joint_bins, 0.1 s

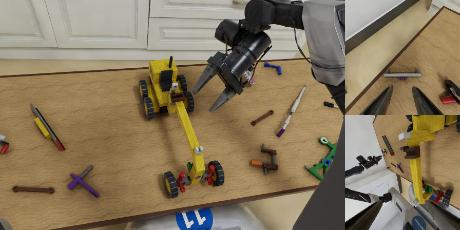R joints 26 139 -133 77 49 14, 331 -31 495, -48 72 -50, -14 -63 -77, 76. L joints 35 124 -58 -10 -9 -13, 324 556 341, 21 18 -96, 66 -75 0, 36. Camera -39 181 992, 54 -20 -81, -19 -97 12

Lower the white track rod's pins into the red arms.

128 128 128 128 128 128 209 128 128 128 128 128 128 98
